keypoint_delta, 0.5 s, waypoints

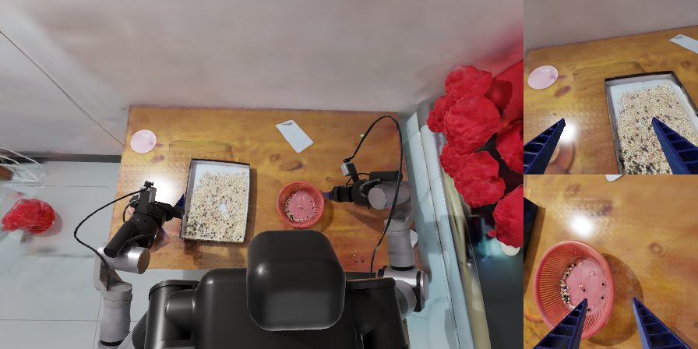R 268 1122 293, -44 84 31, 89 37 27, 53. L -300 1003 259, 19 57 80, 97 -1 -22, 103. Camera 1231, 1 95 31, 100 -1 0

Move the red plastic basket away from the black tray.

R474566493504501502496498499
